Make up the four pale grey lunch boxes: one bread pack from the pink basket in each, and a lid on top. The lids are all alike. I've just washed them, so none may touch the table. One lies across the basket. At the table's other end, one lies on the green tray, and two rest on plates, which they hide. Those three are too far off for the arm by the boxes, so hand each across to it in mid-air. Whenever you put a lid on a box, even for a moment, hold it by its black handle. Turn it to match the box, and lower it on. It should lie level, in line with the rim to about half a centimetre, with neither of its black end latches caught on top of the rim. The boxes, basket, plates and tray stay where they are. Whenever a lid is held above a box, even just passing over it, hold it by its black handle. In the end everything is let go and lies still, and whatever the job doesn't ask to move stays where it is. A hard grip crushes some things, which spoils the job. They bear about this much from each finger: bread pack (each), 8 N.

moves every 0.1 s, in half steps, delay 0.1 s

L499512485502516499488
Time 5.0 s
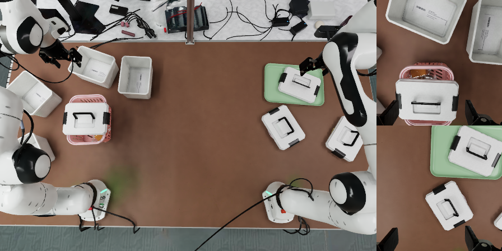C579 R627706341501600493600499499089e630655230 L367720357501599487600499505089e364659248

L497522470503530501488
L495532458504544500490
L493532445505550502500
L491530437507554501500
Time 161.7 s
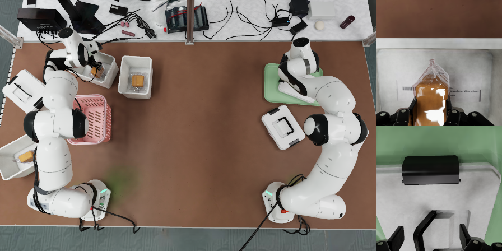C579 R669811380537592485540499592077e639698282 L355809399500600499594499466039e371701287

R501498497
R501500497
hold
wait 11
R501498497502500499460 L499498498500500500519
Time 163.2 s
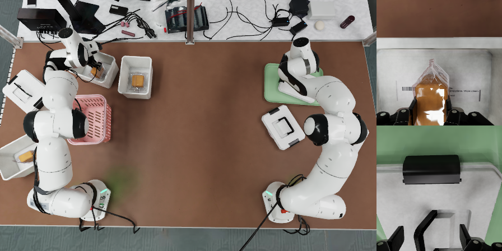C579 R669811379537592485540499592077e639698282 L355809399501600499594499465039e371701287

R501498497502500499460 L500496500500500500519
R501498497502500499460 L500472500500500500516
R501500497502500499460 L500446500500500500508
R499498498502500499460 L500422500
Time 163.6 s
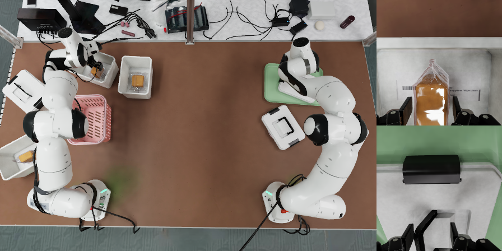C579 R669811379537592485540499592048e639698282 L355807399501600500594499465058e371700287

R499498498502500499460 L498406496
R500498500503500501468 L501402493
R500498500503500501478 L502404490498498505500
R499498498501502502489 L519422479496486506500
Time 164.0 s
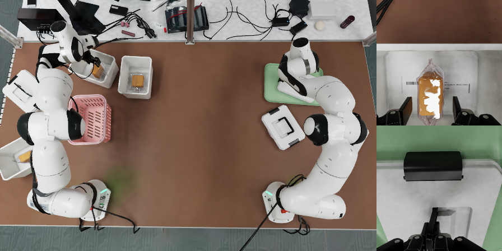C579 R669811379537591485540499592010e639698282 L357794399504600501594497465059e371694284

R499498498501502502492 L536438469497474508500
R499498498501502502492 L554454460495466509500
R500498500501502502492 L562462454495462509500
R498480501 L563466451495462509500
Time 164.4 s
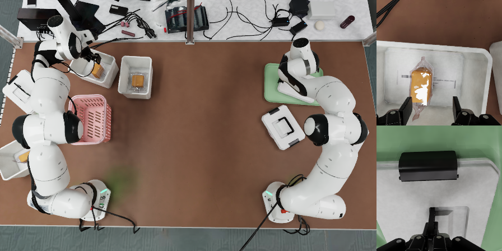C579 R669811379537592485539499592008e639697282 L364784397505600501597495475059e373688280

R498460501 L559466448496462511500
R492436497501504502492 L556466450496464511500
R487420491498508501492 L554468451498466510500
R467420478496524502492 L553468454498466510500
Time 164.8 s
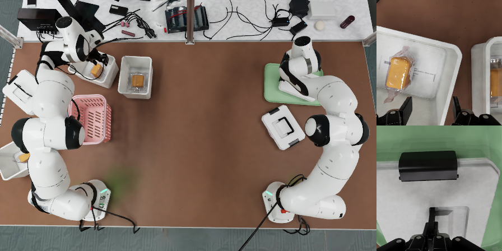C579 R669806380538592487540497592008e639695281 L376779390505600499599495490059e378682275

R446428471495538503492 L552468456500466509500
R426438468496548502492 L551470459501466511500
R417446472496552502492 L552470461501464511500
R413452474496552502492 L553470463501464511500
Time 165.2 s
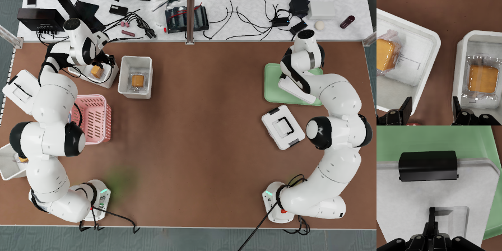C579 R663795376535592480555497583008e636690278 L387775384505600498600495505059e381677269

R413454474496552502492 L552470465503464510500
R414456476496550502492 L550470466503464510500
R413458474496548502492 L550468466503464510500
R411458473496546502492 L549468469503464510500
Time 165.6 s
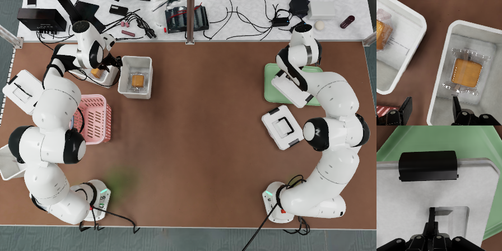C579 R651788371528592472574497567008e633689278 L398771378504600498598496520059e384673264

R410460471496548502492 L549468469503464510500
R408458472496548502492 L549468469503464510500
R408458472496550502492 L549468469503464510500
R407458470497550504492 L548468470503464510500
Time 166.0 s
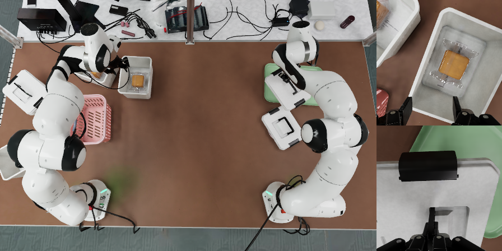C579 R639783367521592467588497548008e630687277 L409767372504600499594496534059e386670259

R407458470497550504492 L548468470503464510500
R408456467496550502492 L546468471502464508500
R409456465495550503492 L546468471502466508500
R407458461495550503492 L546468471503466510500
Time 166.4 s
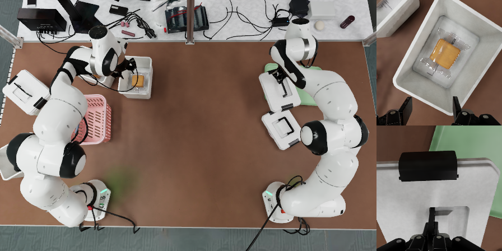C579 R626778363511592463597498524008e628685275 L419763367504600499588497547059e388667255

R406460459495550503492 L545470473503466510500
R407460457495550503492 L547470472503466510500
R406458455495550503492 L548470474503466510500
R408456454495548503492 L546470475503464510500
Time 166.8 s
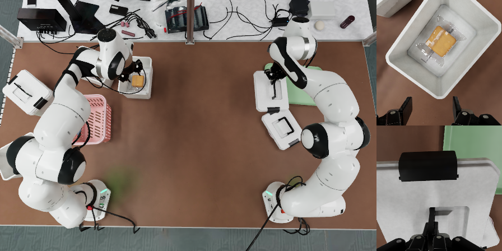C579 R614773359501592462600498498008e627681272 L429760361504600499581497559059e389666252

R408456454495548503492 L547468477502464508500
R407458457496548502492 L546468480502466508500
R406460459499550503492 L547468481503466510500
R405462462499550503492 L547468483503466510500
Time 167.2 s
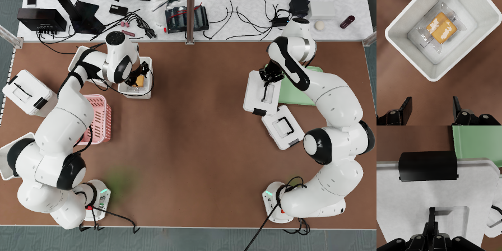C579 R603768355492592461597498476008e626677268 L437757356504600498573498569059e390665249

R406462459499550503492 L551466486504466509500
R406460459499548503492 L552466488504468509500
R406460459499548503492 L552464488504468509500
R406460459499548503492 L553466489504468509500
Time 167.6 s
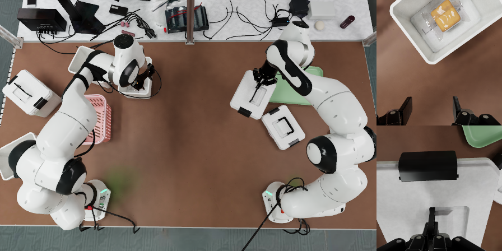C579 R588762350481592465586499450008e624670260 L447753350504600498561499579059e392664246

R406460459499550503492 L553466489504466509500
R406460459499550503492 L554466491505466511500
R407458461499550503492 L554466491505468511500
R407458461499548503492 L554468491505468511500
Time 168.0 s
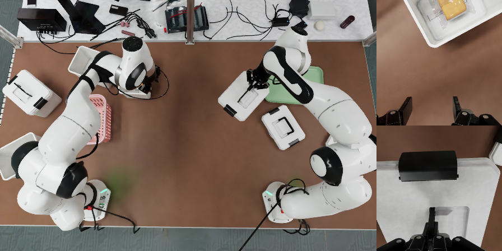C579 R576757345473592471571499429008e623664252 L456749345504600498550500586059e394664245

R407456461499548503492 L553468494504468509500
R405458462499544503492 L554470496505468511500
R405458462499542503492 L555472498507468510500
R404462463500542504492 L555474499507468510500
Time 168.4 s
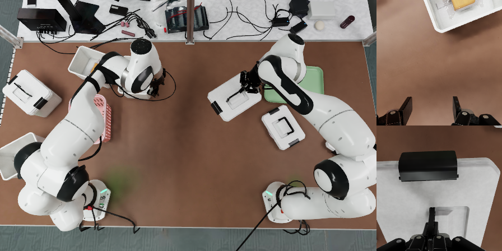C579 R563752340467592479552499414008e622660243 L465745340504600497539501592059e395664243

R404466463500544504492 L556478501507468510500
R406476464500548504492 L557480503505468511500
R409482465499550503492 L558480505505468511500
R417494467499552503492 L560482504507470510500
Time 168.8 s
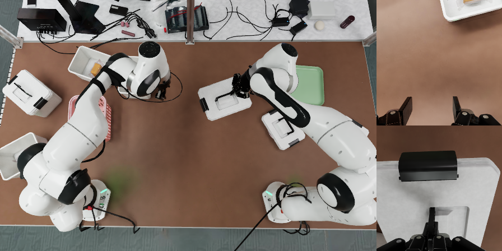C579 R551749336463592488530500405008e621657235 L473741335504600497527502596059e397664242

R423502471500552504492 L563482505507470510500
R420508477500542504492 L563484502507470510500
R414510480498530505492 L566488503507468510500
R402506486498516505492 L567494505506468508500
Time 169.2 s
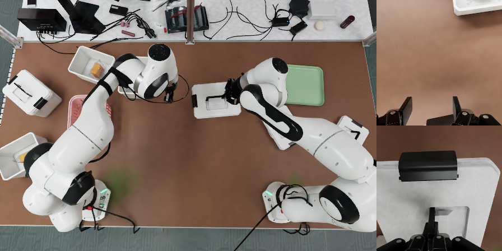C579 R541751332461592498506501400008e620655230 L481738331504600497516502599059e400666242

R394504492498508505492 L567498505506466508500
R387502502 L572518507506472508500
R384504509 L578534508506478508500
R408500517 L564534513505486506500
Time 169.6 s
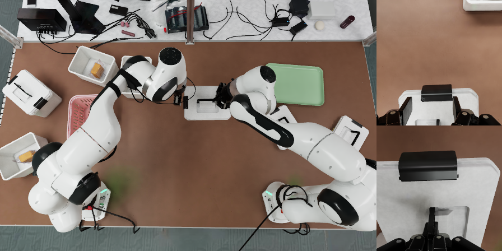C579 R531752328460592501500501400008e618655229 L488738328503600498505502600059e404668242

R410498522 L554544518505488506500
R416496524 L543544523504490504500
R418496523 L537542526506492504500
R424496522 L535536525506492504500
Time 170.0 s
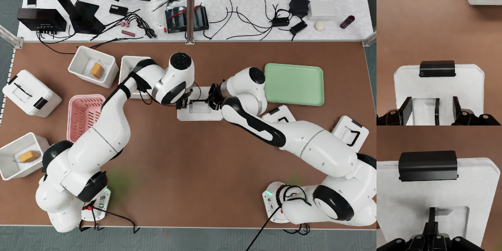C579 R521753328460592501499501400008e615657233 L494744327501600497502503600059e409672244

R439496521 L532532524507492501500
R453494521 L530530525507492501500
R462492519 L526528525507492501500
R464492518 L523526524507492501500
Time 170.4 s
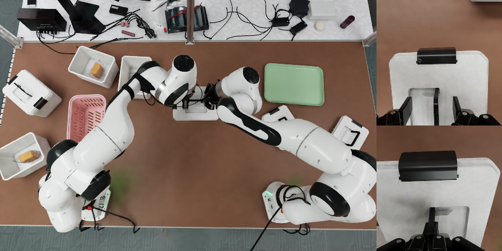C579 R516754328460592501500501400008e613658236 L496748327500600497502503600059e411674245

R470490515 L522526522507492501500
R475488512 L521526521507492501500
R485486510 L521528519507492501500
R494486505 L519524520507492501500
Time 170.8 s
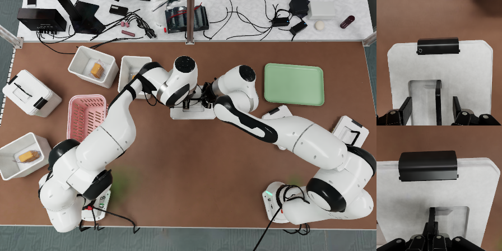C579 R512754330459591500500500400008e612659239 L497751328500600497502503600059e411675245

R500490500 L516520519507492501500
R504494498 L516514519507492501500
R505498497 L515510517507492501500
R507500496 L515510517507492501500
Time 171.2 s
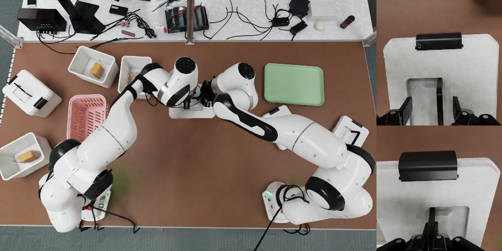C579 R511753331459591500501500400008e611660240 L497752328500600498502502600059e412675245

R507500496 L515510517505492502500
R505500497 L513510513505494502500
R505500497 L511506513505496502500
R505500497 L508500512
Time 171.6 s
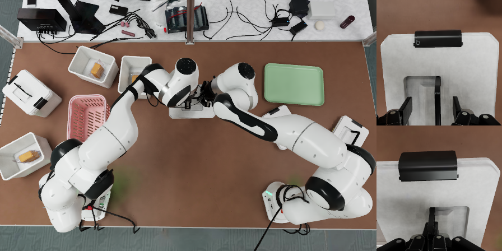C579 R511753331459591499501500400008e611660240 L498754328501600499499501600059e412676245

R505500497 L503496510
R505500497 L498494510
R505500497 L496496506
R505500497 L495498503
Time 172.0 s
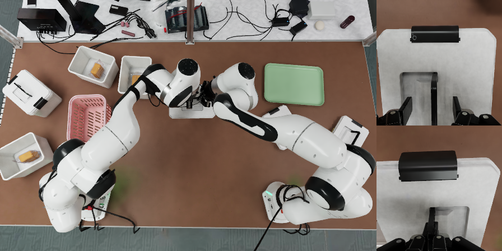C579 R511753331459591499501500400008e611660240 L500754330501600501499500600059e414677245

R505500497 L495500498
R505500497 L494500496
R504500498 L494500496
L496500496
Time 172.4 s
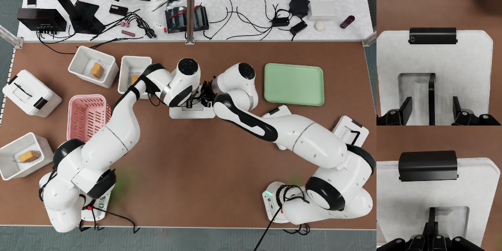C579 R512753330459591499500500400008e612660239 L500754330500600501498499600059e414677246

L496500496
L496500497
hold
hold
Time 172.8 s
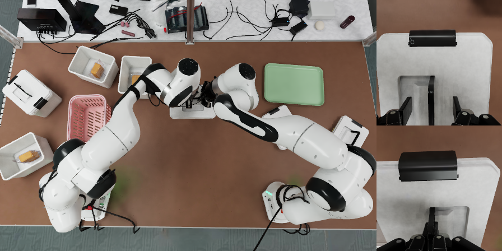C579 R512753330459591500500500400008e612660239 L499754330500600501499499600059e414677246

hold
L499498498498500501460
L499498498500500500460
L500498500500500500460
L501498502500500500460
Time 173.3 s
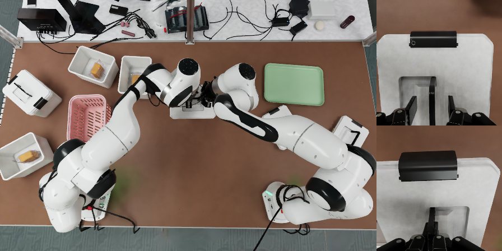C579 R512753330459591500500500400008e612660239 L499754330499600501499499600042e414677246

L501498502499500498464
L500498500499500498473
L500500500499500498482
L500500500499500498491
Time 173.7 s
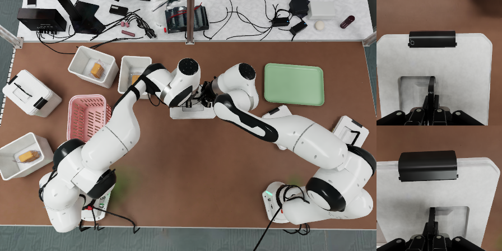C579 R512753330459591500500500400008e612660239 L499754330499600501499499600008e414677246

L502500499499500498493
L502500499499500498493
L502500499499500498493
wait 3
R500500500500500500540
R500500500500500500540
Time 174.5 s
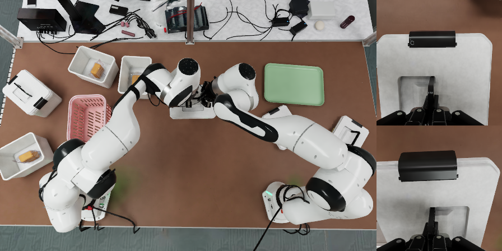C579 R512753330459591500500500400009e612660239 L499754330499600501499499600008e414677246

R500500500500500500540
R499500498499500498540
R510478497499500498540 L503500496
R521454498499500498537
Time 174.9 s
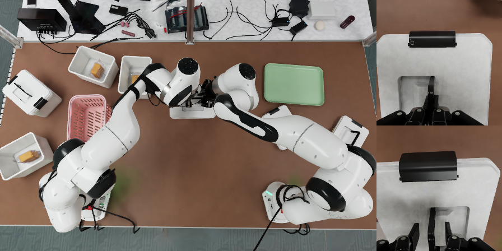C579 R512753330459591500500500400044e612659239 L499754330500600501498499600008e414677246

R546448497499488498528 L483498497
R568448493497478499518 L462500499
R584472490497464499508 L435500503
R590492489496456502500 L413498505
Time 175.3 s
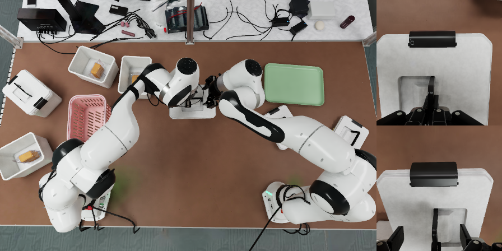C579 R518747331460592499505501400077e614658236 L498754330500600500498500600008e412676246

R589510485496452502500 L399498512501506502493
R587520482496450502500 L393500519501508502493
R586522480496448502500 L393502526504510503493
R585520478496448504500 L395506532504510503493
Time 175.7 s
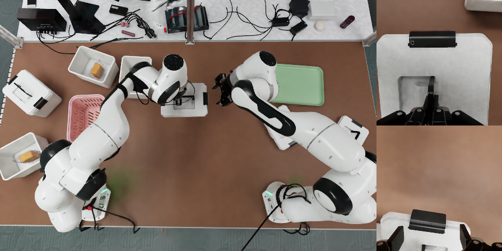C579 R533749332463592491526501404077e617657236 L486754333501600499499501600008e407671245

R585518478496448504500 L399508534504510503493
R585518478496448504500 L401508535504510503493
R584520481496448504500 L402508537504510503493
R585522482496446504500 L402506537504510503493
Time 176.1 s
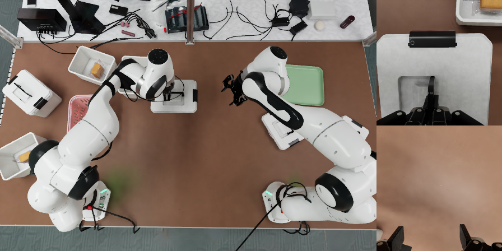C579 R547752331466592481549500413077e620657237 L473756339501600499502501600008e401668245

R587524486496446502500 L402506537504510504493
R589526490496446502500 L403506539504510504493
R588526492498446501500 L403504539504510504493
R587524495496446502500 L403504539504510503493
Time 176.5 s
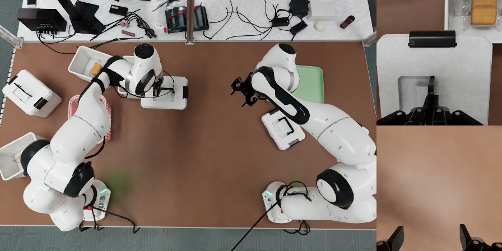C579 R561755329471592473568500427077e622658239 L460757345501600499505501600008e397666246

R586522498496446502500 L404504541504510503493
R587522499496446502500 L404504541504510503493
R588520501496446502500 L406506540504510503493
R588520501496446502500 L408506539504510503493
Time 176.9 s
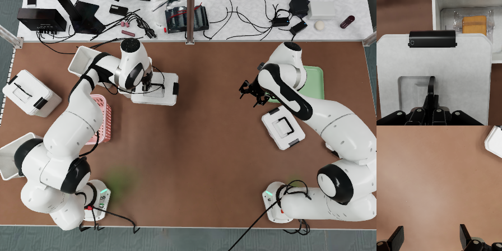C579 R575759327479592467584500446077e623658241 L447759352501600499509501600008e394666248

R588520501496446502500 L408506539504512503493
R588520501496446502500 L408504539504512503493
R588520501494446501500 L408504539504510503493
R589520503494446501500 L409504541504510503493
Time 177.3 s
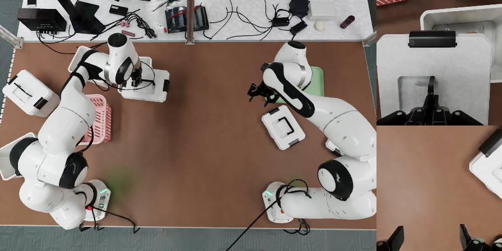C579 R589763327488592463595500468077e625659243 L434760358501600499513501599008e391665250

R589520503495446503500 L410506540503510501493
R589520505495448503500 L411508542503510501493
R590520502496450502500 L412510543501510502493
R592522501496450502500 L414512547501508502493
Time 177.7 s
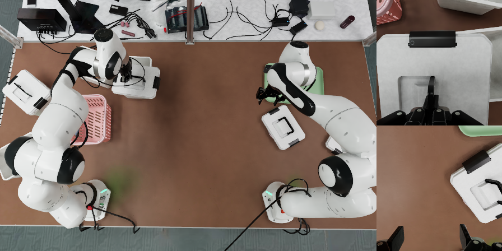C579 R603766327498592461600499492077e626660245 L421761364500600500516500599008e388665252

R590526498496450500500 L417514548501508502493
R591530495494450501500 L418514552501508502493
R589534494496448502500 L419512558503510501493
R589538496496446502500 L421512561503510501493
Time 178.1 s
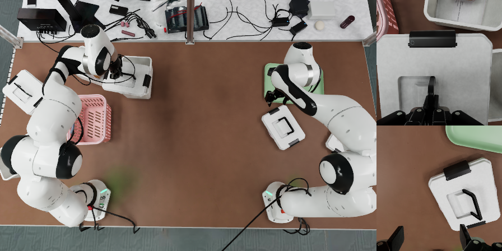C579 R617769327507592461599499515077e628660246 L408762368500600499520501598008e385666255

R589542499499444503500 L419512562503510501493
R587546499499444503500 L419512562501510502493
R560534499499458503500 L419512562502508504493
R533520499499474503500 L418512561502508504493
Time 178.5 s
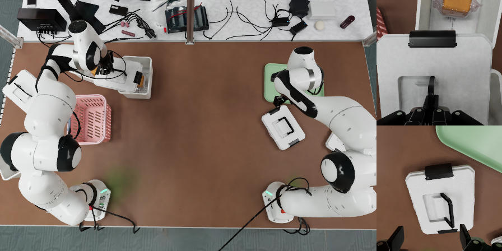C579 R630775327517591463592499539077e629661246 L396764375501600500523500597008e383668259

R512508501499484503500 L420512560499510503493
R504502503501490502500 L419510558499510503493
R502502504501492502500 L417512559499510503493
R504502503501492502500 L418512556497510504493
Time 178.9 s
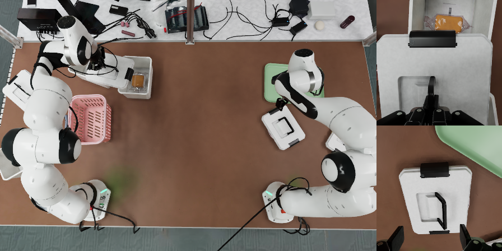C579 R633777326519591463589500545077e629661246 L383765382501600501526499596008e380672264

L420516555496510502493
L422520554496510502493
L428522553496508502493
L437524549496508502493
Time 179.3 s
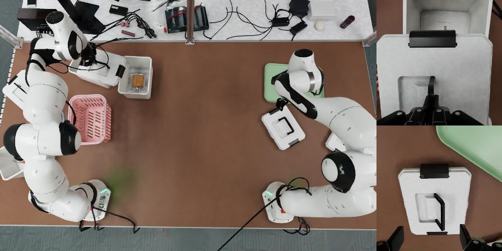C579 R633777327519591464588501548077e629661246 L370767388500600501529499596008e377677270

L450522543498508501493
L469516533498508501493
L478514529498508501493
L483512524498506501493
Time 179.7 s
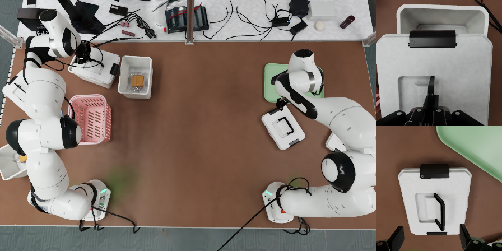C579 R633777327519591464588501548077e629661246 L362770393500600501531499595008e374681275

L484510521498506501493
L483510520498506501493
L484510517496506502493
L484510517496506502493
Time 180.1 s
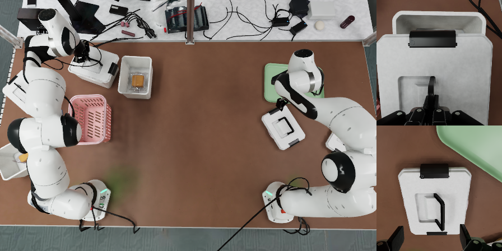C579 R633777327519591464588501548077e629660246 L359772395500600501533499594008e373684277

L486510516
L487510518
L491508513
L495506512
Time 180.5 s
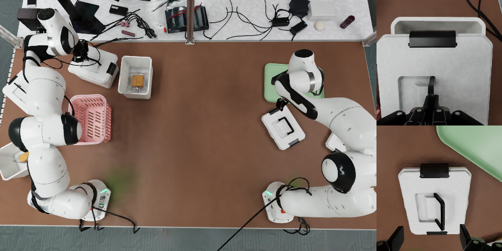C579 R633777326519591464588500548077e629660246 L357773396499600501533499594008e372685278

L498504510
L502502508
L502500508
L501500506
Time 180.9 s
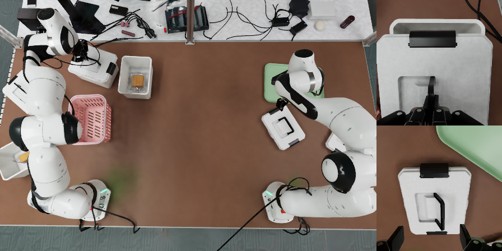C579 R633777326519591464588500548077e629660246 L357773396499600501534499594008e372686279

L501502506
L498502505
L499502503
hold
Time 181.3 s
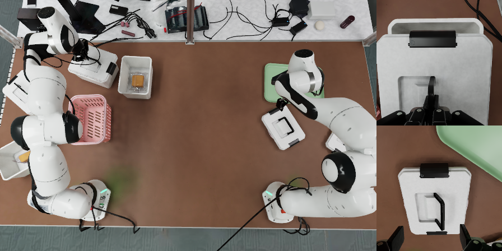C579 R633777326519591464588500548077e629660246 L357773397499600500535500594008e372688280

hold
hold
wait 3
R505524491 L487504502
R509548482 L476506505
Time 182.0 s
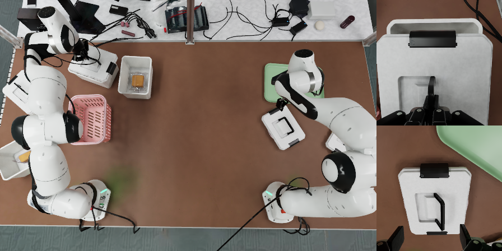C579 R633777326519591464588500548077e629660246 L357774397499600500535500594008e372688280

R515570472 L467510510
R522584467 L462514514
R523592466 L468516516
R523594466 L475516517
